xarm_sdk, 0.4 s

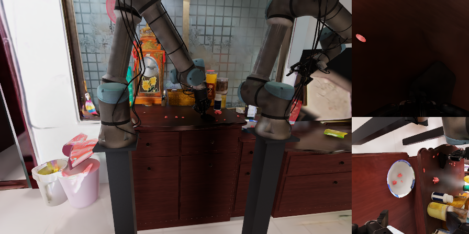R 322 -667 324, 15 73 -67, 15 65 74, 88. L 263 -94 137, 9 -20 -98, 39 -89 22, 9. Camera -715 199 445, 95 -13 -30, -13 -99 1
right.set_servo_cartesian([322.4, -666.7, 323.9, 132.1, -0.4, 167.8])
right.set_gripper_position(850)
left.set_servo_cartesian([262.6, -94.5, 136.6, 167.2, -0.3, 23.6])
left.set_gripper_position(89)

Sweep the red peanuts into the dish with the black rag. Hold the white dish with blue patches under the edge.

left.set_servo_cartesian([247.7, -80.1, 137.2, 167.3, -0.3, 19.1])
left.set_gripper_position(1)
